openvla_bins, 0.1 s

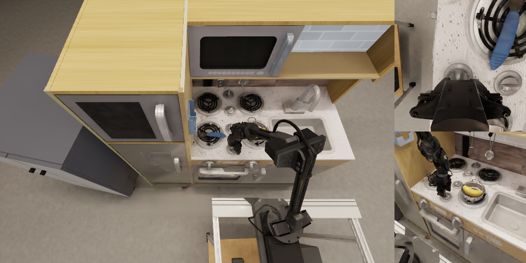R 155 58 788, 0 43 91, -14 -90 42, 30. Camera 767, 0 -44 -90

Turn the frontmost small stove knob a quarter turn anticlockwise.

128 128 128 128 128 129 0
